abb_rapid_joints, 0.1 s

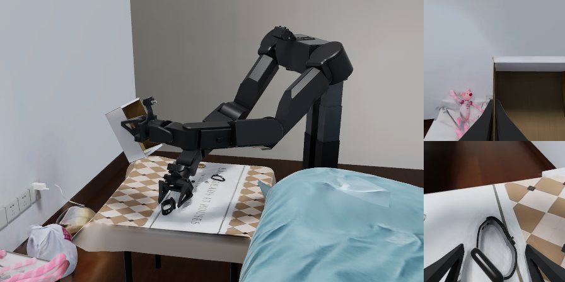R joints -43 -13 39 -29 -13 14 15, 586 153 25, 57 59 -57, 72 -69 1, 73. L joints 58 -14 -17 38 26 -43 -2, 725 149 329, 75 -66 6, -66 -75 1, 3. Camera 977 1693 832, -32 -88 -34, -94 34 0
T_ROB_R: MoveAbsJ [-43.0,-13.1,38.7,-28.6,-13.3,13.7,15.1], vmax, fine, tool0;
T_ROB_R: g_MoveTo 72.9;
T_ROB_L: MoveAbsJ [57.9,-14.3,-16.8,38.0,26.0,-42.9,-2.4], vmax, fine, tool0;
T_ROB_L: g_MoveTo 2.9;

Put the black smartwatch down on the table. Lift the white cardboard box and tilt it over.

T_ROB_R: MoveAbsJ [-40.0,-10.8,38.2,-36.6,-13.6,13.3,19.3], vmax, fine, tool0;
T_ROB_R: g_MoveTo 100.0;
T_ROB_L: g_MoveTo 0.9;
